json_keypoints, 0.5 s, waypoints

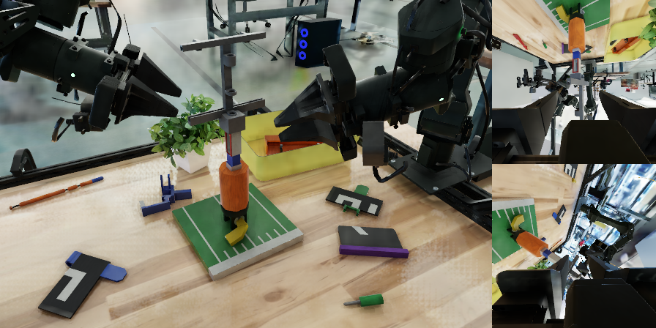R -44 -61 234, 39 86 -32, -31 45 84, 29. L 74 49 249, -35 -84 -41, 93 -37 -1, 63. Camera -391 168 452, 75 -37 -55, -45 -89 0
{"right": {"points": [-90.6, -164.3, 273.1, -36.2, -71.9, 214.0, -51.2, -49.9, 254.7]}, "left": {"points": [116.0, 150.7, 297.8, 112.8, 33.9, 248.3, 36.1, 64.9, 249.1]}}

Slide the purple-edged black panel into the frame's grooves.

{"right": {"points": [-116.0, -204.0, 218.9, -85.1, -142.4, 116.9, -120.9, -108.8, 141.1]}, "left": {"points": [115.9, 150.7, 297.9, 113.1, 33.7, 248.4, 35.5, 65.2, 249.3]}}
